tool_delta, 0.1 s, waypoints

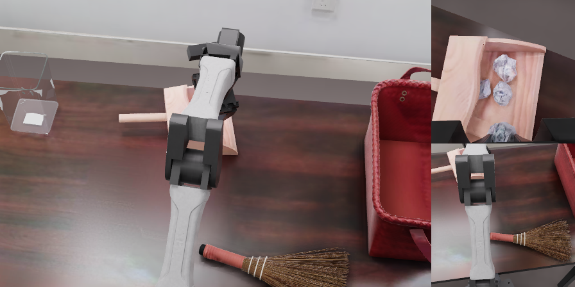R -6 1130 1059, -20 90 40, 95 8 30, 27. Camera 1196, 0 75 66, 100 0 0

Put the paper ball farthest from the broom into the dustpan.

R483500538501493504497
